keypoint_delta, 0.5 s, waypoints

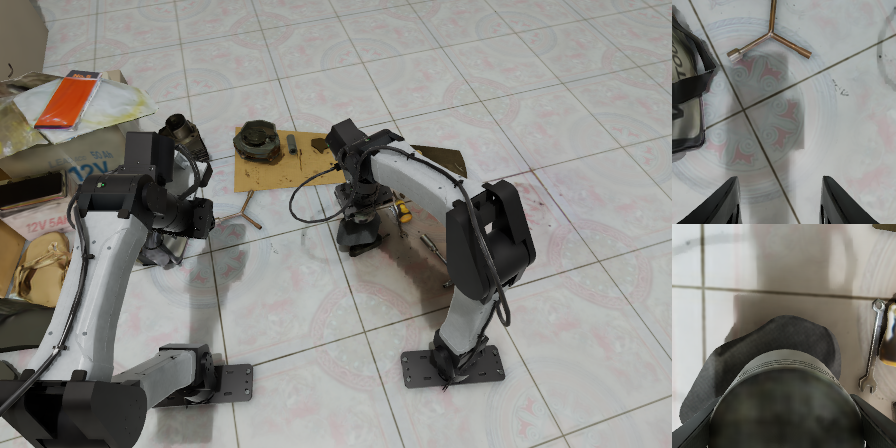R 53 715 499, 1 97 26, 93 -10 36, 59. L -256 610 394, 7 90 43, 99 0 -16, 40. Camera 835, -1 84 54, 100 1 0

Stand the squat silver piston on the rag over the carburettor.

R506504484538496519463503489 L500500500505500500496500501
